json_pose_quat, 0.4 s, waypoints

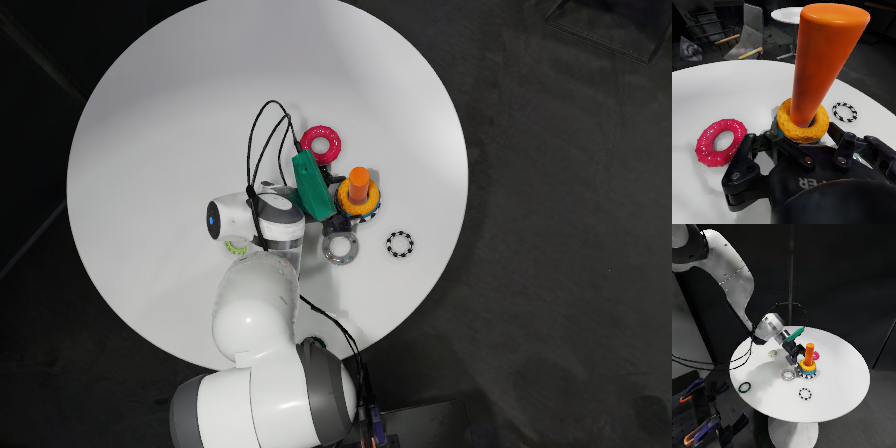R 644 -178 59, 14 -77 -62, -98 -18 0, 88. Camera 323 -88 1294, 21 -4 -98, -20 -98 -1
{"arm": {"position": [0.644, -0.178, 0.059], "rotation": [0.280, 0.690, -0.578, 0.335], "gripper": 0.088}}

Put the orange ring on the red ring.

{"arm": {"position": [0.644, -0.177, 0.059], "rotation": [0.281, 0.687, -0.580, 0.334], "gripper": 0.048}}
